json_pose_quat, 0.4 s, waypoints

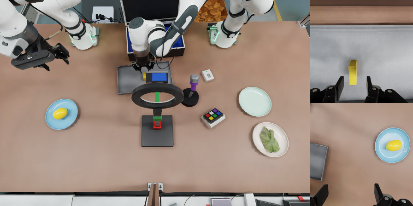R 441 -416 367, 0 0 -100, 35 -94 0, 84. L 301 -58 76, 11 4 -99, -9 100 3, 45. Camera 820 19 943, -33 -1 -94, 0 100 -1
{"right": {"position": [0.441, -0.416, 0.367], "rotation": [0.001, -0.984, -0.178, 0.001], "gripper": 0.084}, "left": {"position": [0.301, -0.058, 0.076], "rotation": [0.056, -0.046, 0.997, 0.015], "gripper": 0.045}}

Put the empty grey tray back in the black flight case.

{"right": {"rotation": [0.002, -0.983, -0.181, 0.002]}, "left": {"position": [0.304, -0.063, 0.043], "rotation": [0.059, -0.052, 0.997, 0.004]}}
